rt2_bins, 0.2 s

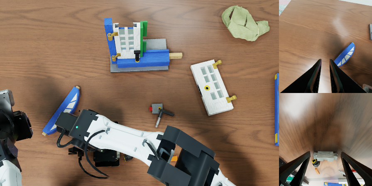R 179 116 20, 0 -17 -99, 100 4 -1, 75. L 243 372 140, 63 15 -76, 25 -97 1, 19. Camera 34 36 901, 34 0 -94, 0 -100 0

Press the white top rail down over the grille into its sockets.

0 128 128 128 128 128 128 44 128 128 128 128 128 128 201
